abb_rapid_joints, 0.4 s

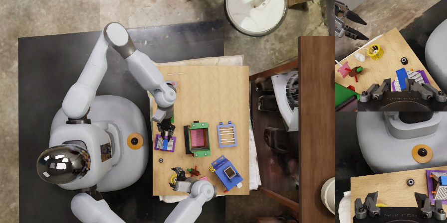R joints 53 53 -107 92 36 42 -76, 367 -184 164, -43 11 -90, 25 97 0, 70. L joints -26 -33 78 -113 -32 -1 42, 365 1 145, -5 -70 -71, -82 44 -38, 28. Camera 343 132 1992, 2 1 -100, 99 -12 2
T_ROB_R: MoveAbsJ [53.2,52.8,-106.5,91.8,35.7,42.5,-75.8], vmax, fine, tool0;
T_ROB_R: g_MoveTo 69.7;
T_ROB_L: MoveAbsJ [-26.4,-33.2,78.3,-112.8,-31.9,-1.3,42.2], vmax, fine, tool0;
T_ROB_L: g_MoveTo 27.8;

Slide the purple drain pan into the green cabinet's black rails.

T_ROB_R: MoveAbsJ [53.3,52.9,-106.6,91.8,35.8,42.5,-75.8], vmax, fine, tool0;
T_ROB_R: g_MoveTo 69.6;
T_ROB_L: MoveAbsJ [-27.3,-31.4,76.1,-118.5,-17.0,-3.3,41.4], vmax, fine, tool0;
T_ROB_L: g_MoveTo 26.9;
